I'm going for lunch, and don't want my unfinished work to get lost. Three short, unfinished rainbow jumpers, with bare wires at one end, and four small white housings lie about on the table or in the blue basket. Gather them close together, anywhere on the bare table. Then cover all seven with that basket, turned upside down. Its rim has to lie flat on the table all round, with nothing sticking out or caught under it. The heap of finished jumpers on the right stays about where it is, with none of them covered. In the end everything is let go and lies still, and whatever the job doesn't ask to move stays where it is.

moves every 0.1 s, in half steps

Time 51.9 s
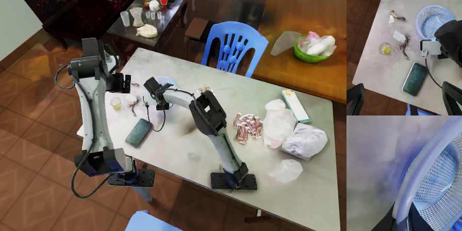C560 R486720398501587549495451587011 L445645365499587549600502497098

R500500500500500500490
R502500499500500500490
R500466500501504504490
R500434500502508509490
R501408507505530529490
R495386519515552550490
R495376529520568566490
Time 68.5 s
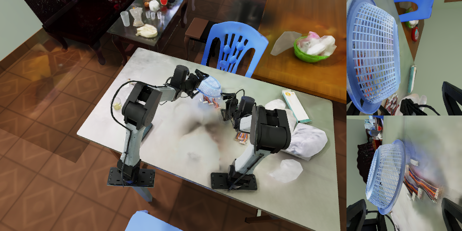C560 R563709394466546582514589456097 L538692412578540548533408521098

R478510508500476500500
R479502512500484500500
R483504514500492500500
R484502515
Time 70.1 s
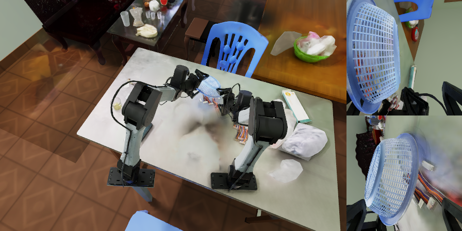C560 R560709401459544580518590459097 L538692412578540548533408521098

R492506499
R493506501
R497504500
hold
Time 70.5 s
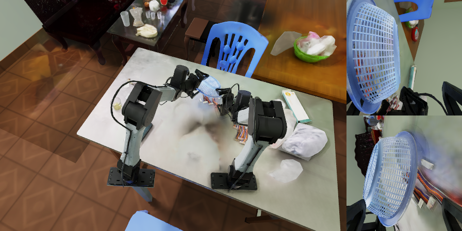C560 R559710401459545579517589458097 L538692412578540548533408521098

hold
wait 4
R501498489
R505498478
R511496466
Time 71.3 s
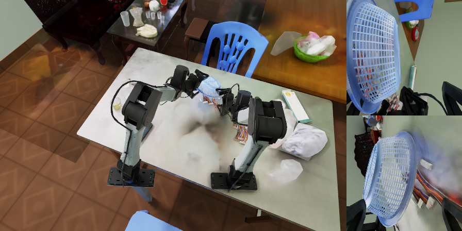C560 R559710401459546579517589457097 L538692412578540548533408522098

R513496456
R515494452
R516492453
R511498463
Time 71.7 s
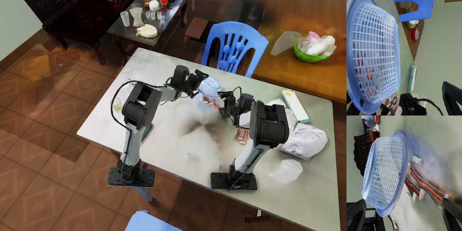C560 R561710396460546579516589456097 L538692412578540548533408522098

R506504472
R501508479
R502508483
R501510489
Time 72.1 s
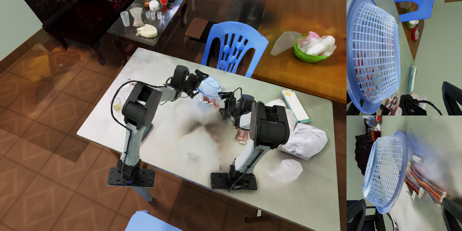C560 R561710396460545580517589458097 L538692412578540548533408522098

R500514490
R498514494
R496508501
R495504509
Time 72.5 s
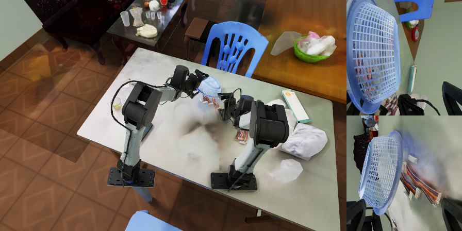C560 R561711395460546579516589457097 L538692412578540548533408522098

R495500517
R492498519
R494498518
R496498514
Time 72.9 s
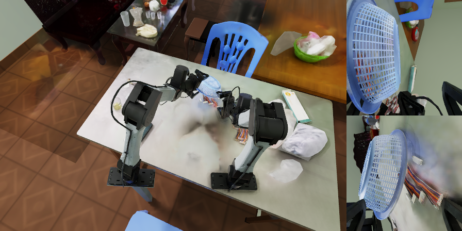C560 R559711398459546579517589457097 L538692412578540548533408522098

R499500514
R497500515
R497500513
R496498511
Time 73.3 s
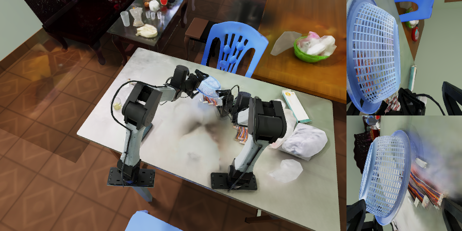C560 R559711400459546579517589458097 L538692412578540548533408522098

R496500511
R498500507
R501502504
hold
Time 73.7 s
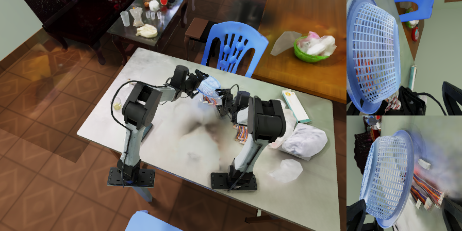C560 R558711402459545579517589458097 L538692412578540548533408522098

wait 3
L499506498
L497514497
L493522495
L491532492
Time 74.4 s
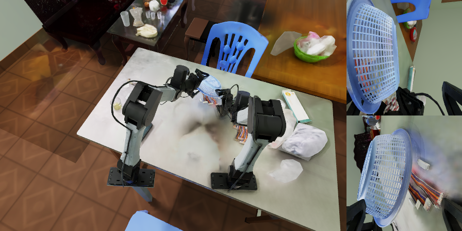C560 R558711402459546579517589457097 L538692413579537549532407519098

L489540486
L487544484495500504500
R500498503 L487544484495500504500
R498498507 L487542487495500504500
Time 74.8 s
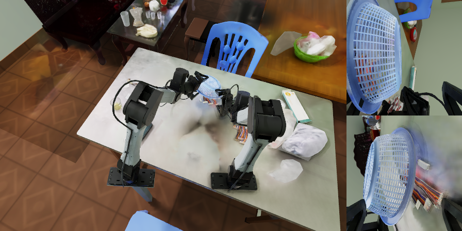C560 R559711402459546579517589458097 L538695412579537549532407519098

R496498514501500502500 L488534489494500505500
R493498516 L490528490495500504500
R491498518501498502500 L490522490
R488498517 L490522490
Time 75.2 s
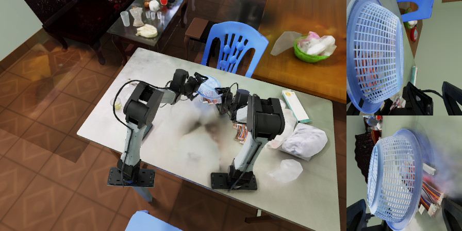C560 R558711405459545579516589458097 L538696412579538549532407519098

R490500516 L490522490495500504500
R489500514 L489520493495500504500
R492498509 L491516495
R494498505 L493510498
